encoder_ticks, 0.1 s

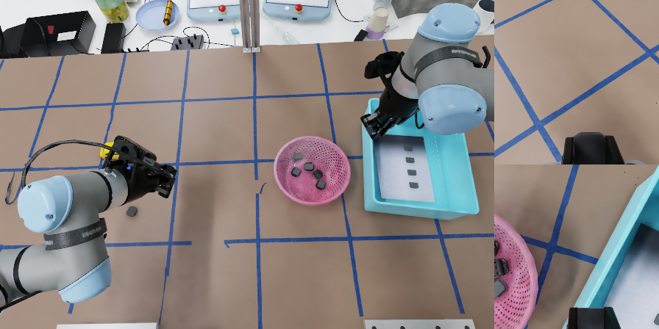R joints 82 -80 106 -115 -90 -25, 539 -308 169, 0 0 -100, 30 -96 0, 23. L joints -80 -82 -145 -14 67 37, 454 209 164, 52 -32 -79, -55 -83 -2, 25. Camera 167 -10 806, 42 4 -91, -2 -100 -5
2986,1135,3249,741,1022,1762,23,1135,1116,400,1891,2813,2472,25

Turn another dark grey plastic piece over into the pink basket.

3005,1116,3233,774,1019,1735,12,1135,1118,399,1893,2812,2474,0
